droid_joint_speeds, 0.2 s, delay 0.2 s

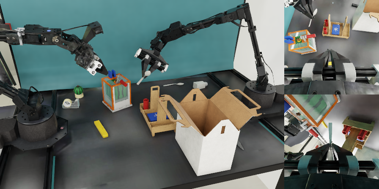R joints -35 23 -1 54 64 38, 148 24 159, -49 57 -66, -25 -82 -52, 5. L joints 0 -47 51 9 42 -13, 22 204 253, 11 -70 -71, -99 -15 0, 0. Camera -811 277 627, 84 -21 -49, -24 -97 0

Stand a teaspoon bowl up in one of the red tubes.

[0.01, 0.06, 0.07, 0.27, 0.16, 0.44, 1.00, 0.00, 0.00, 0.00, 0.00, 0.00, 0.00, 1.00]
